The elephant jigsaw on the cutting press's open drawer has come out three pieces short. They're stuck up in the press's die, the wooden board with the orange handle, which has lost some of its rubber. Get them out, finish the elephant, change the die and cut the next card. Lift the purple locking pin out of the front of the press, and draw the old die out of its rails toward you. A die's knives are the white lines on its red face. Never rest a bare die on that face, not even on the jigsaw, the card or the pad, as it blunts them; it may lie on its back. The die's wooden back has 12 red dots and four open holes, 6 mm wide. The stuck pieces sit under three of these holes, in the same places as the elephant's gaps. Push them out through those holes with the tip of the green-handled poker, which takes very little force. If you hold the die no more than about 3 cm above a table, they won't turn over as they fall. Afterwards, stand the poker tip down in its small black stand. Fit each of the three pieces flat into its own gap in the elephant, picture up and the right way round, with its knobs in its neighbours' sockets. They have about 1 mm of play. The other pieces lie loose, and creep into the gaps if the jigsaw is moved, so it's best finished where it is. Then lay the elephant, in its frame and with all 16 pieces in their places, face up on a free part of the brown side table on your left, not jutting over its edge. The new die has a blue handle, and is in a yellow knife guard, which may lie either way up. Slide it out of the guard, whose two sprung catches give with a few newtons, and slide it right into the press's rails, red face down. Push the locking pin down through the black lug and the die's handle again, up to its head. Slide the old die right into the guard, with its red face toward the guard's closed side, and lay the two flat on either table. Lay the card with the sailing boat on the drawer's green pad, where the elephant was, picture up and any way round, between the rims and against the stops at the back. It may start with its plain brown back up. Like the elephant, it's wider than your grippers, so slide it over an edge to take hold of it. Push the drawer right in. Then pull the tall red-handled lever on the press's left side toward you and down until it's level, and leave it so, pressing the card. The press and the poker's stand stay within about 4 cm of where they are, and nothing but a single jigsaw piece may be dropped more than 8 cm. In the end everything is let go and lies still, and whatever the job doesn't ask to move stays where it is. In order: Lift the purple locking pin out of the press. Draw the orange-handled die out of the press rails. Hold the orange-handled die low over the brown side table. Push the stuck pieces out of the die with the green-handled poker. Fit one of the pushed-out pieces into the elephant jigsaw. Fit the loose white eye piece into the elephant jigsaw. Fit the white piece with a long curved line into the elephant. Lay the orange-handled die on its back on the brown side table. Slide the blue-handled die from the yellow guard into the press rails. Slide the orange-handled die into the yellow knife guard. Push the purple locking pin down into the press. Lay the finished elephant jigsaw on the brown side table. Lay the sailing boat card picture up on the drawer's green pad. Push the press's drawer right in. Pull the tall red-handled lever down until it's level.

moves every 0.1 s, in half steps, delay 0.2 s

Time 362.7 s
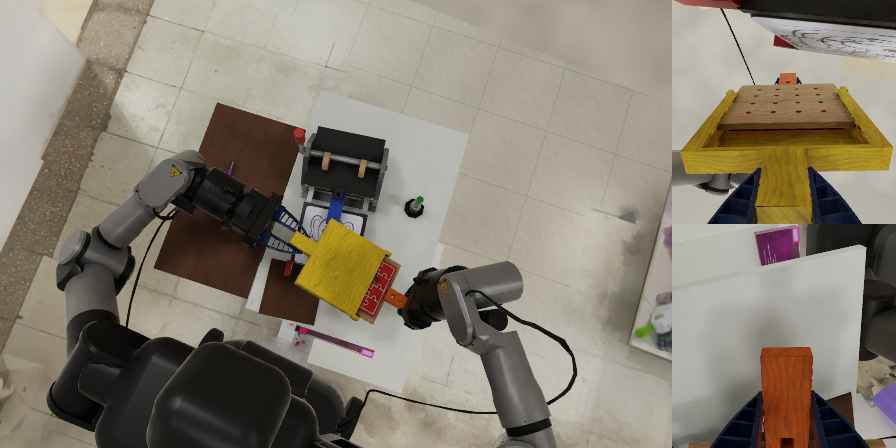C580 R531783261472596494456482412029e563705201 L483770290584521451546519587029e376773284

R487496507 L511500493e514510496
R487496507 L511502493e514510496
R484496507 L511500493
R484496507 L511500493
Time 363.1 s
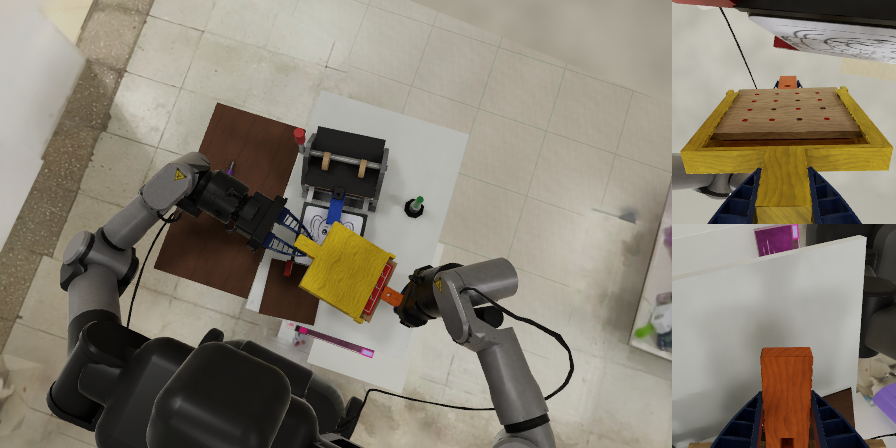C580 R529782262472596494455482412029e563705203 L485770288584521451546519587029e378775284

R485496506 L511502493
R485496506e492486509 L513502493
R485496506500502500490e492484509 L513500493
R494498503 L507500495
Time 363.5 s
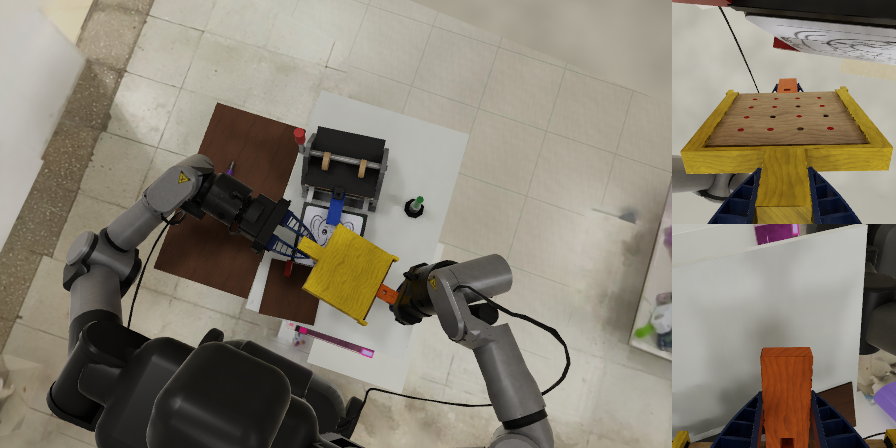C580 R526782264472596494455482412029e562704204 L487770287584520450546519587029e379775284

R492498502 L505500496
R500500500 L500500500
hold
hold
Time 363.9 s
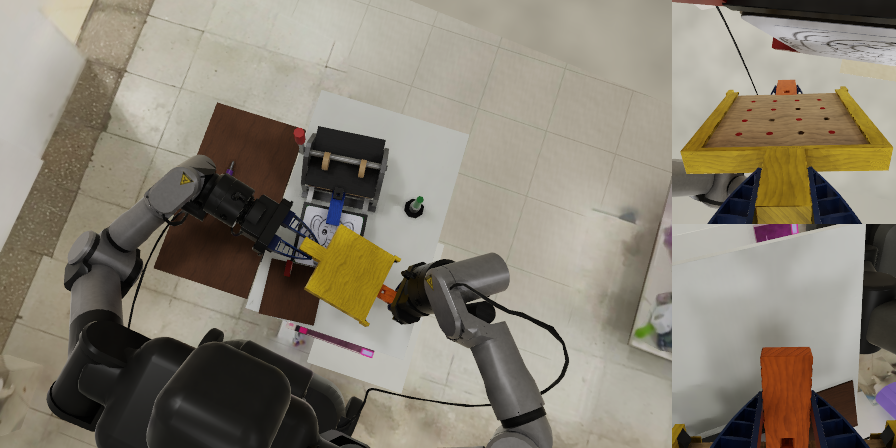C580 R526782264473596494454482413029e562703204 L487771287584521451546519587029e379775284

hold
hold
L500500500500500500520
L501500498500500500520
L501500498500500500515
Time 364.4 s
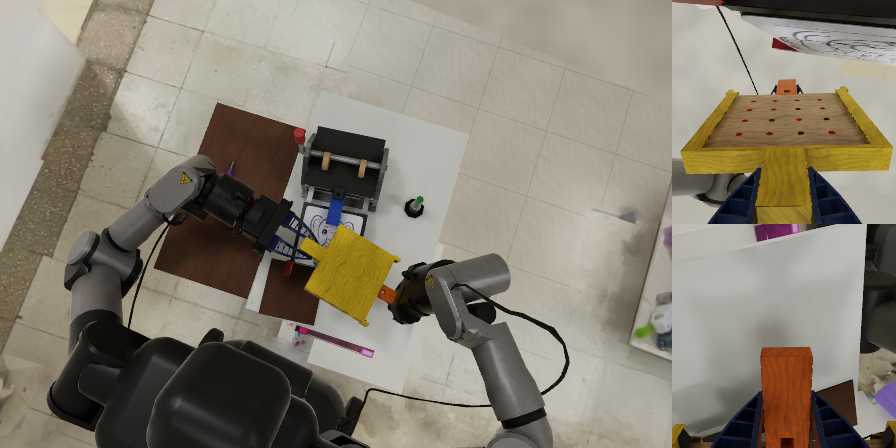C580 R526782264472596494455482413029e562703204 L487771287584520451546519587031e379775284

hold
hold
hold
hold
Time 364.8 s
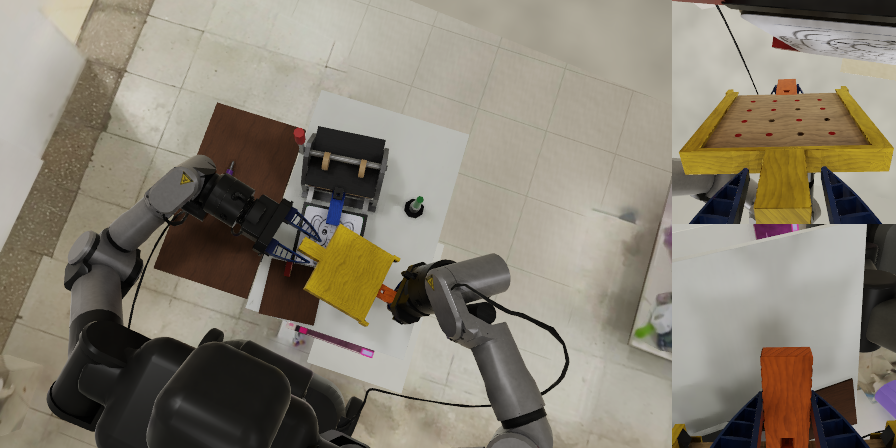C580 R526782264472596494455482413029e562703204 L487770287584520450546519587047e378775284

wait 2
L486498508
L472494516
R501500498499504497490 L452492532502496505500
R500500496499510497490 L442492538502492508500
R499498497499508497490 L455492530502494505500
R500498491500516496490 L454498529504490514492
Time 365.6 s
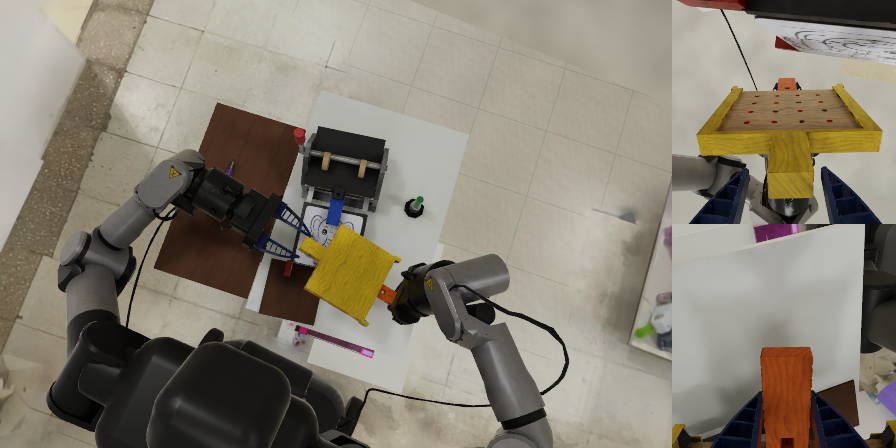C580 R526782263473596495451482415029e562703203 L479769292585523452544520588047e374772284

R501496487500526496490 L443502536508482523492
R500496484500532496490 L439504539510478527500
R500496484499534493490 L441506535512478527500
R501494482499534493490 L443504536512478527500
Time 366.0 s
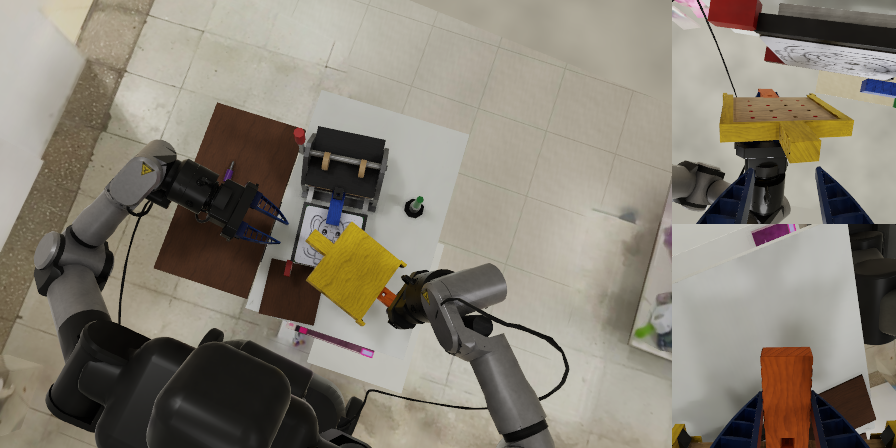C580 R527781261476597499436483425029e562702198 L468769298585537463531522593040e364765284

R500494484502534492490 L443504536511476529500
R500496484502534492490 L442506534511476529500e446428490
R499496481499532493490 L442506534511478529500e451426489
R501494482499534493490 L443506532509480528500
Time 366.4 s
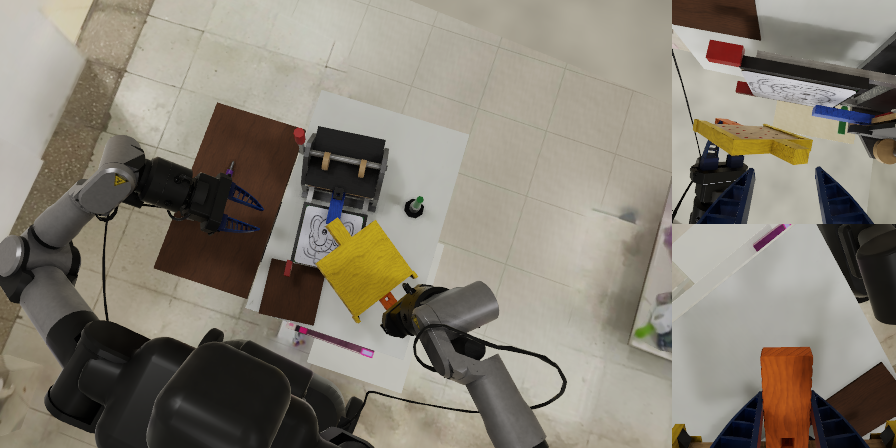C580 R527781257482598505417488445029e562700192 L457770306580556481510519598040e353753282

R500494484501534494490 L447502532510480527500
R501496482501532494490 L461502524508484518500
R501496482500534491490 L473502515505490512500
R500494484500534491490 L486502508484478507500
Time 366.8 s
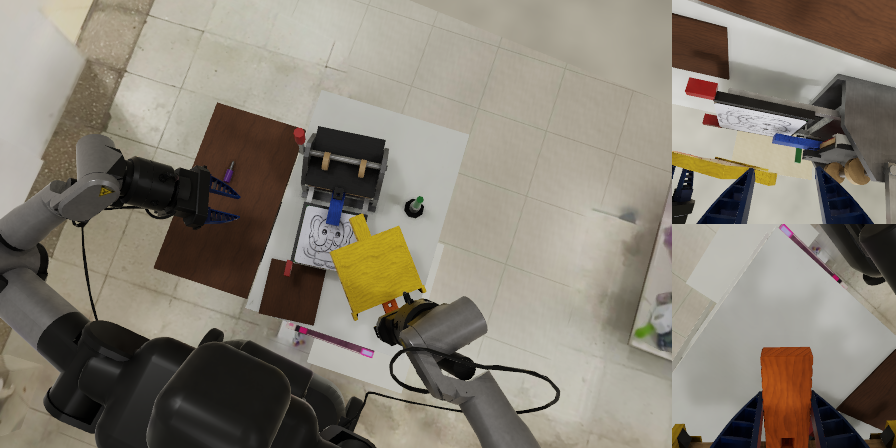C580 R527780253489599508405492469029e562699187 L447771312571571495493513599040e346742280

R500494484502532492490 L495500504468466505500
R502498485501532494490 L497500501452450503500e491470495
R501502487499532493490 L497498501442438504500e491466492
R502528492497530494490 L497502498450448504500
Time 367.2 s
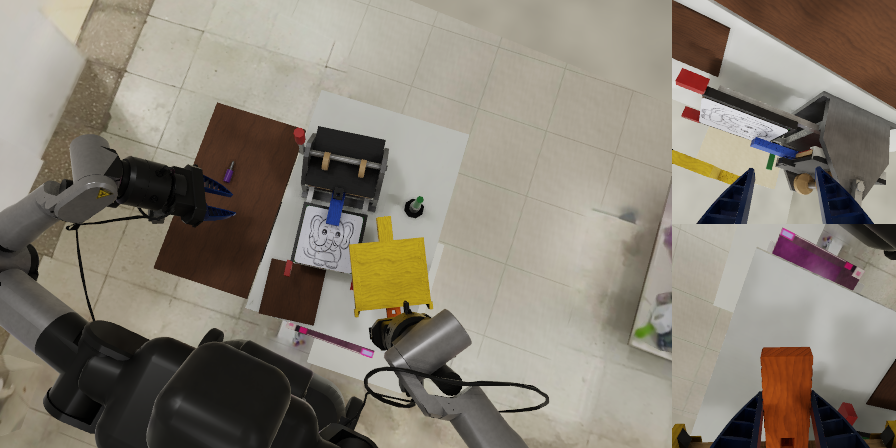C580 R527779249496599510400497496029e561699185 L445771313569572497467535588040e345737279

R499554497495528497490 L498502499462458502500
R499570497490524501490 L495508504481476505500
R499574497490516501490 L493512508498492508500
R502574501490516501490 L496510511503494506500
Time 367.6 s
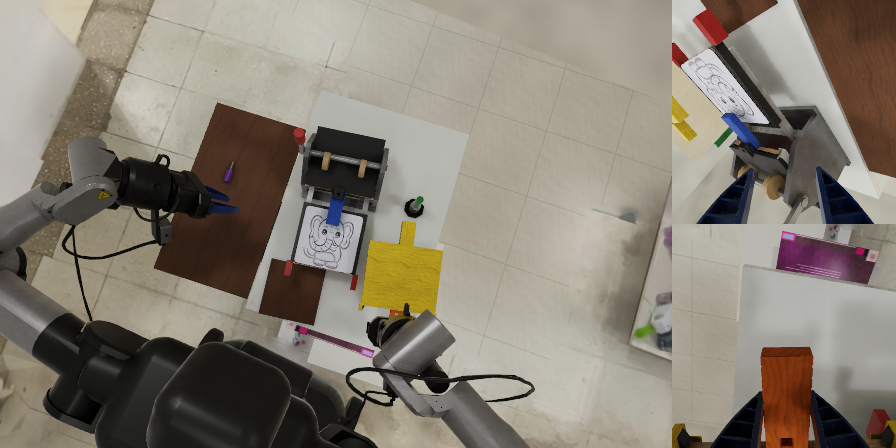C580 R528788249501600507402500517029e562700189 L445772313568573498443556560040e343732278

R500544500494510503490e508524527 L498504508
R494544503495510502490e506526533 L492518518505492512500
R487558511495516502490 L486534533506484522500
R486544504495508502490 L491522520505490516500
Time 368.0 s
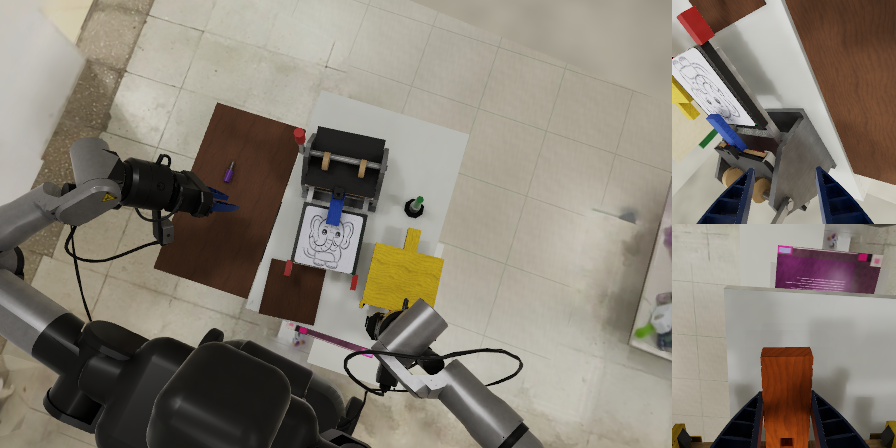C580 R528799250501600503404500527029e563703197 L444775316564577503436551558040e344730279

R481524505496502500490 L492522523506488517500
R467518514 L485538540509480526500
R467516514 L485544542511480529500
R476514510 L488542541510482527500
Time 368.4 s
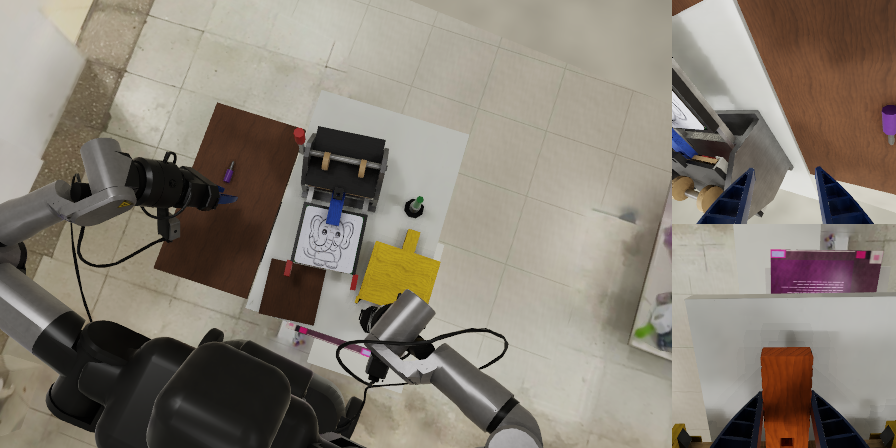C580 R523806251500600500405500531029e562706205 L440782323549586514422537550040e348730283

R490512506 L489542540510482527500
R496510502 L486544540509478528500
R502506501500502500520 L487540539508480527500
R502504501500502500520 L488538537509482526500e550500533
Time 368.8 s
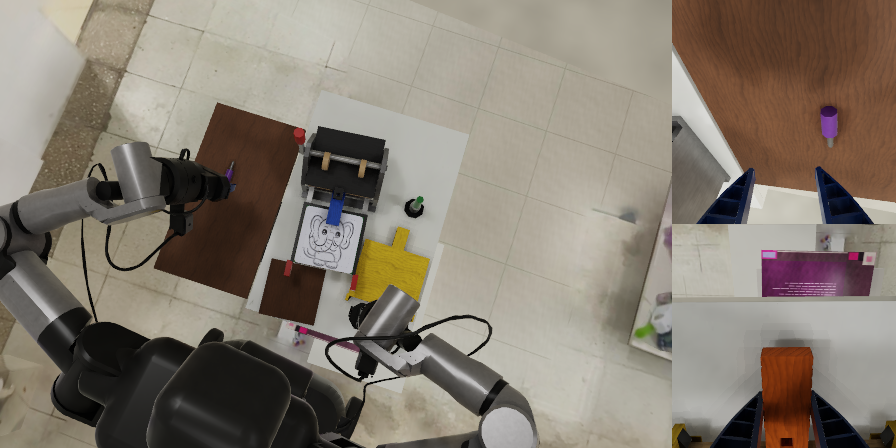C580 R520809252500600499405500531029e561708210 L437792332527593526409516538040e356734290

R502502501500502500516 L493528528506486517500e537486523
L494518519504492514500
R502488501 L496506511503496506500
R502474501
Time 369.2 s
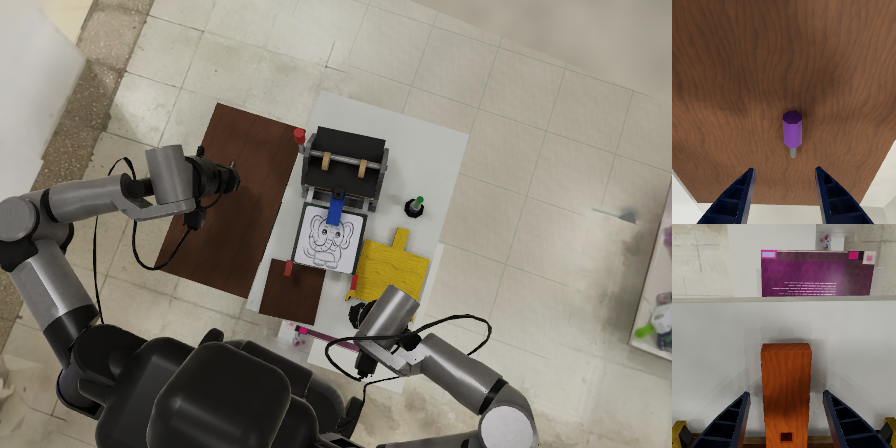C580 R519809252500600500405500531048e561707210 L434799337510594532404501528040e364735295

R502450508 Le499468502
R500434512 Le499460502
R501448514 L495496504
R502454529503500499512
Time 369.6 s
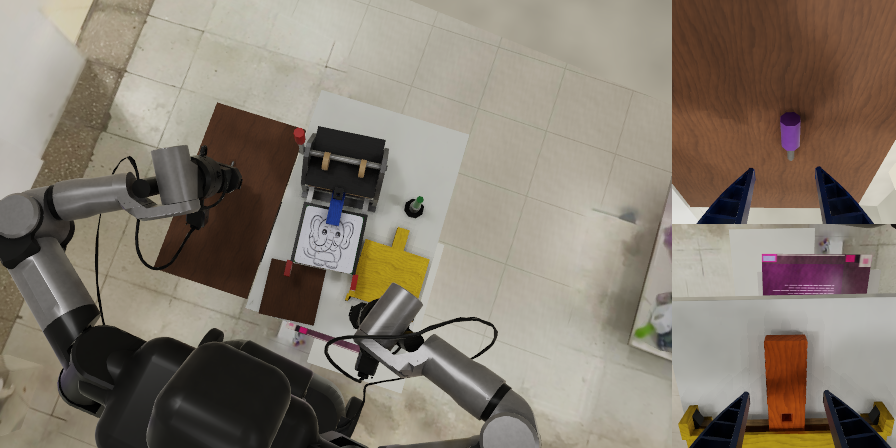C580 R519800252500600498405500532048e561704209 L435799338510594533404500528040e365733296

R501448539501500498512
R500452544503500499506 Le502476501
R496462551 Le502472501
R494464559 L496496502
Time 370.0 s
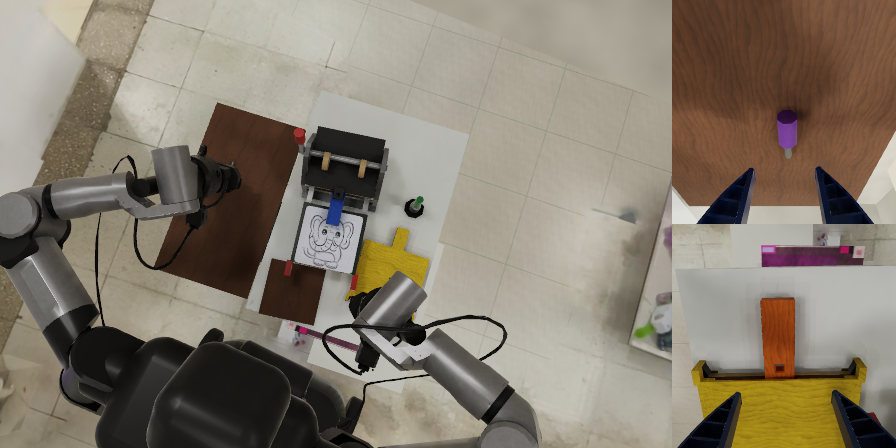C580 R519790259500600499405500531059e559701210 L435799338510594533404501528040e365730296

R493464561 L500498500
R486472561
R477478565500498500500
R474482559 Le502482501
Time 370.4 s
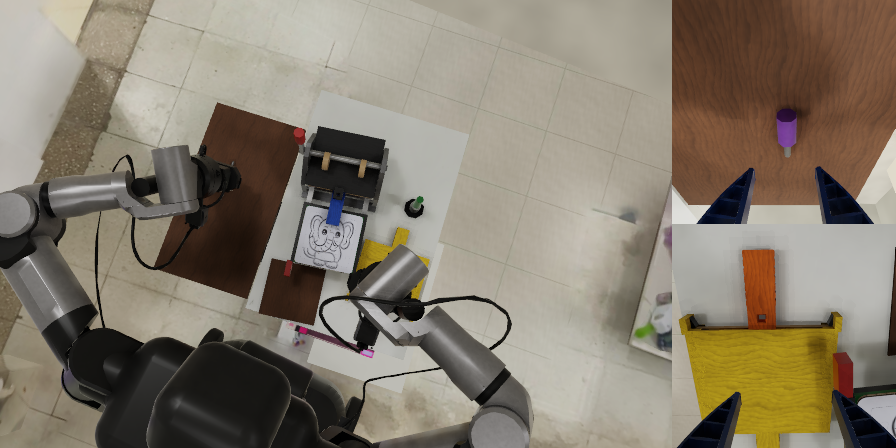C580 R518784270500600500405500532059e555699218 L435799338510594533404500528040e365727296

R470488557501496498500 Le503480499
R464494560501494498500e456490553 L496498502
R462494559e454490552
R467494559500496500500
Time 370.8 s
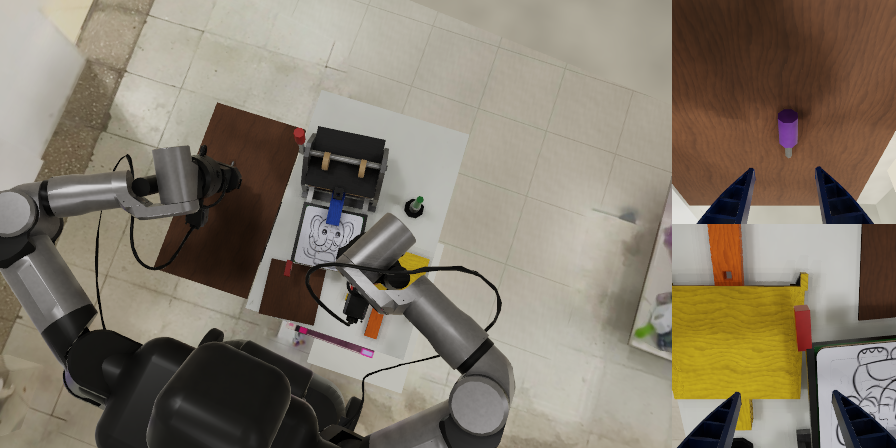C580 R511781283500600500404500528059e548699229 L435799338510594533404500528040e365725296

R464496560
R463496557500496500500
R477496533 Le503484499
R482496527 Le504482500
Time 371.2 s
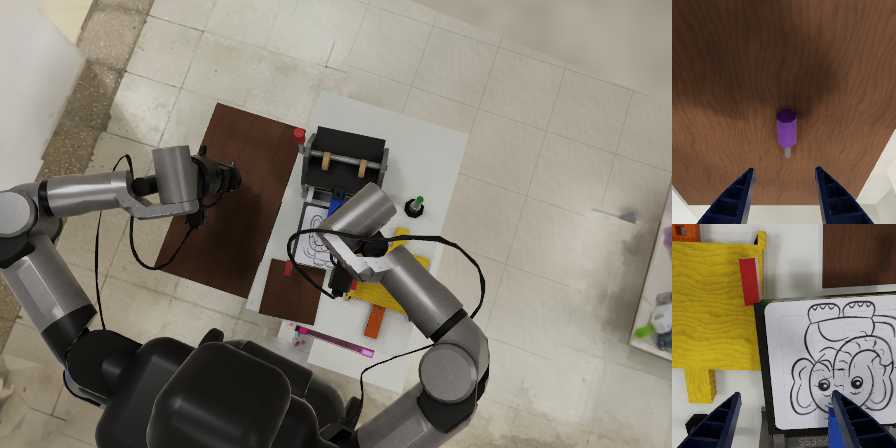C580 R504780295500600500403500525059e539699238 L434799338510594533404500528040e365724296

R482498531
R478498531500498500500
R481498526e467492518
R485498522500498500500e470490513
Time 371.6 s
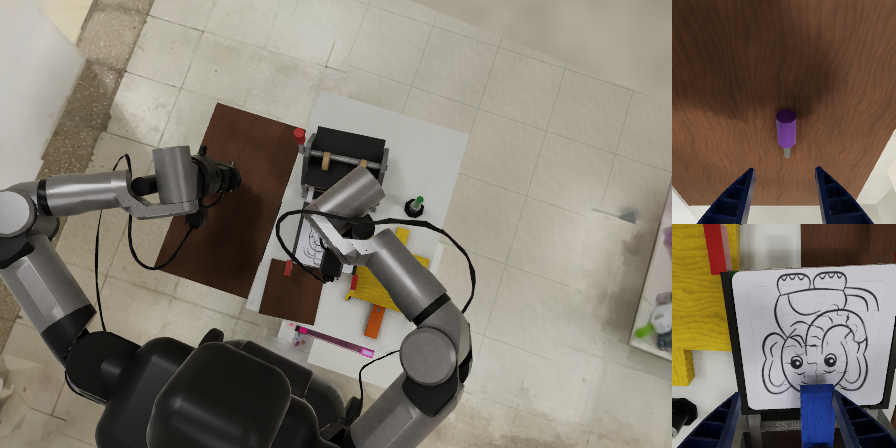C580 R500780300500600500403500524059e533700243 L434799338510594533404500528040e366722296

R495498518
R495500513
R493500512
R493500512 Le504488500
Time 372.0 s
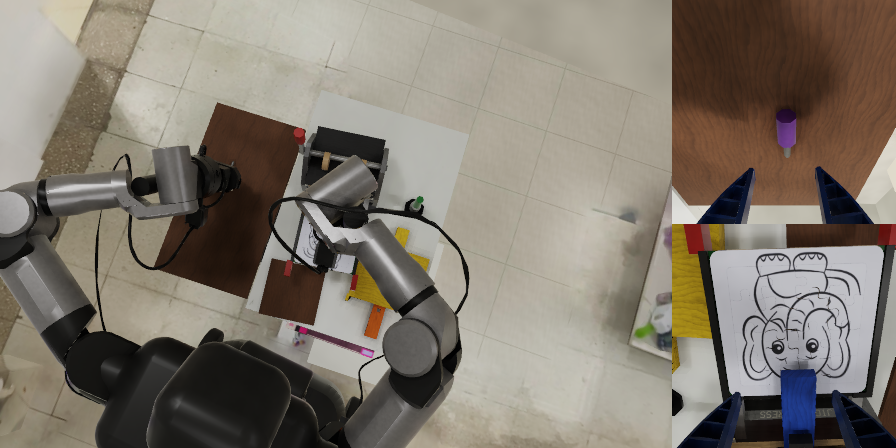C580 R498779304500600500403500523059e529699246 L434799338510594533404500528040e366722296

R491500511500498500500 Le504486500
R492498509
R494498506
hold
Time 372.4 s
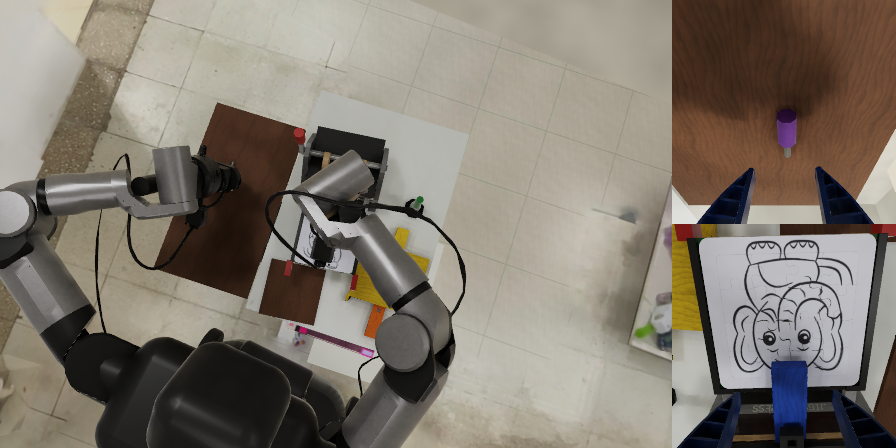C580 R496779306500600500403500523059e526700247 L434799338510594533404500528040e366721296

hold
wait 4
R505518516 L498518499
R506534533 L498536499499502502500
R509550542498500499500 L496552495
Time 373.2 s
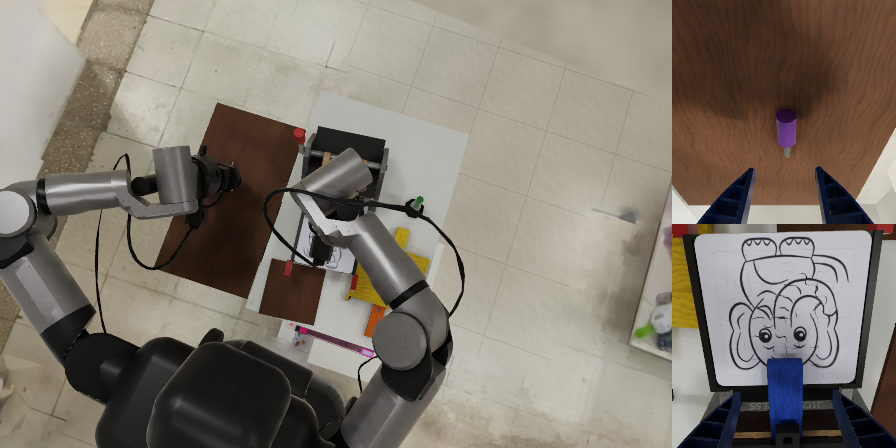C580 R496779308500600500402500522059e524702249 L435799338510594534404500528040e366721296

R510556543 L498554496
R508550523 L498540496
R503538506 L498524496
R503526499 L501510498500502500460
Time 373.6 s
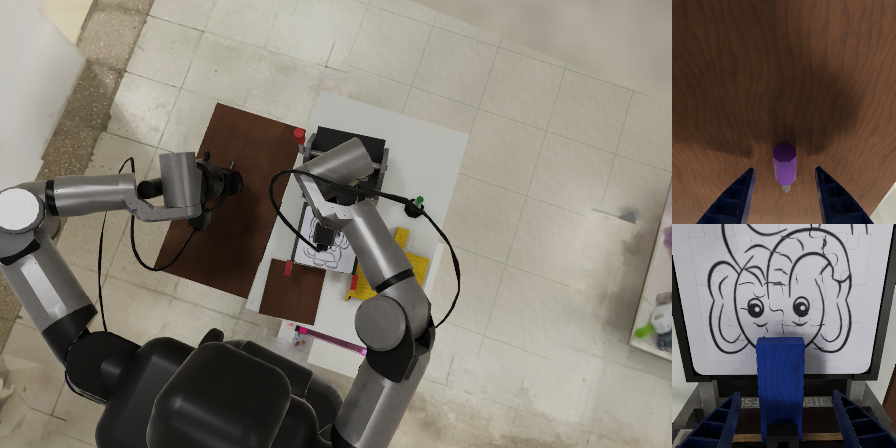C580 R497789315500600500402500522059e520708253 L434809338509594533404500529040e367724297

R503520499 L501506498500502500460
R503512499e498494499 L500504500500500500476
R501506498e497492498 L498504499500500500486
R504500493 L501484498498500499486
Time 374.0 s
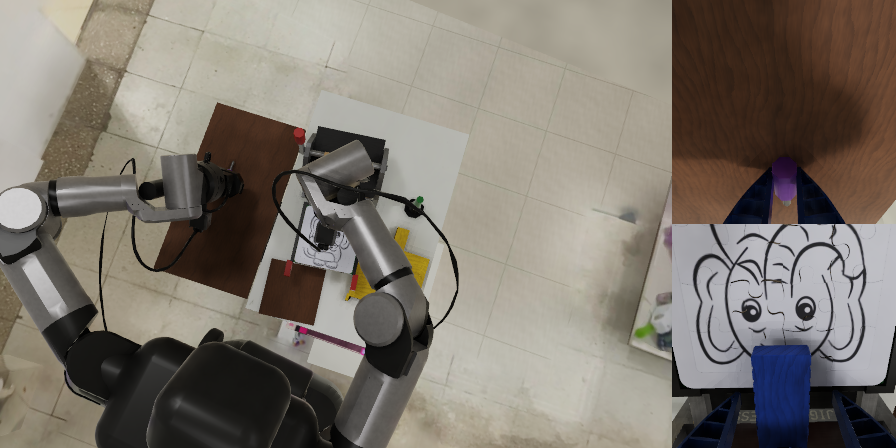C580 R497793315499600499402499522059e520710253 L434810338510594533404500529014e367725297

R499502486 L502466497498500499486
R500500479 L515444497499500490490
R499500474 L525434493495502484490
R498500478 L521446496498500487490
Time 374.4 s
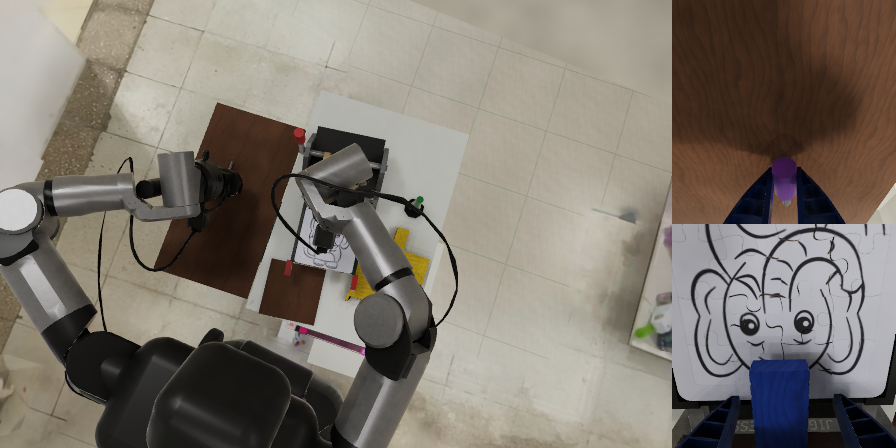C580 R497793313500600499402500522059e521708252 L435804336512594531404503529014e365722296

R498502478 L526450494496500482490
R496502475 L534446485493502475490
R498500478 L526454491496500479490
R498500478 L529454489496500479490
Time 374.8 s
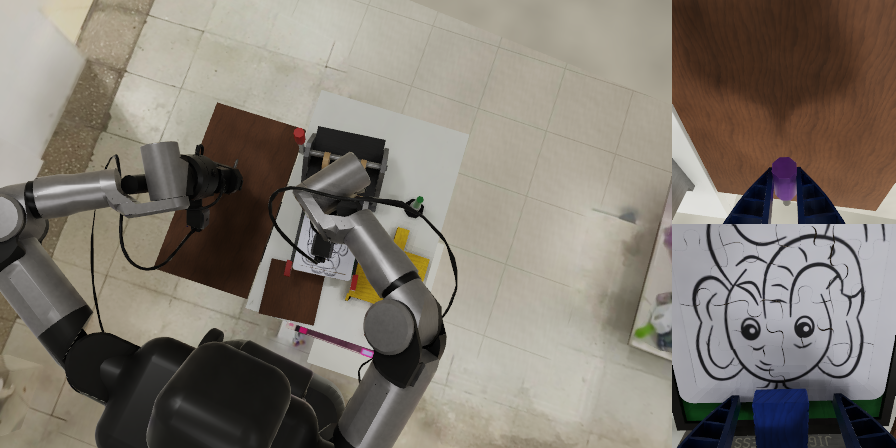C580 R496793308500600499403500522059e524706250 L441792334526593527406518529014e362718293

R499500477 L536444486493500475490
R497500480 L527454490495500481490
R501488489 L526454491496500479490
R501478494 L533446486494500474490
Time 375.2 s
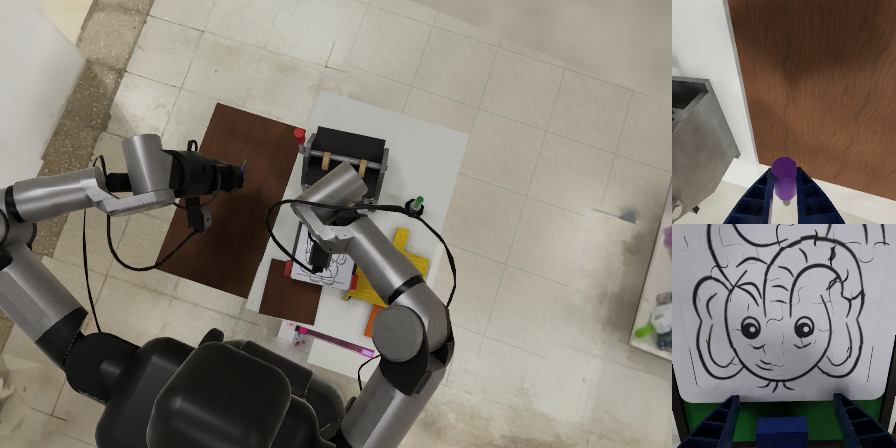C580 R495793304500600499402500522059e526703248 L447783331540589523410533528014e358716290

R499480497 L524458490495500481490
R504462493 L517472494495500488490e495506497
R511440488 L516474495497500489490
R508446493e516482484 L513482493498500492490
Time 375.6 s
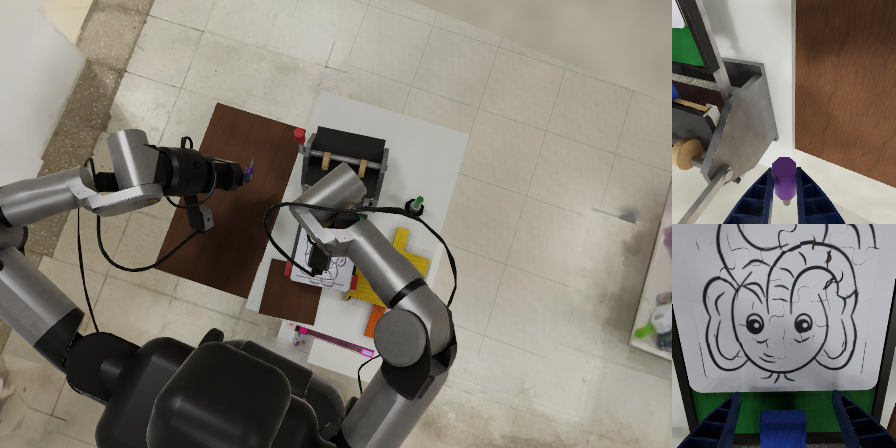C580 R495788302500600499402501522059e528701247 L452774329552583519416547526014e356714288

R528462495505500498500e529490477 L504492498488484493490
R552470493507500499500 L500500500477468492490
R560470492 L499500502477466492490
R561474493505500498500 L499500502473458491490
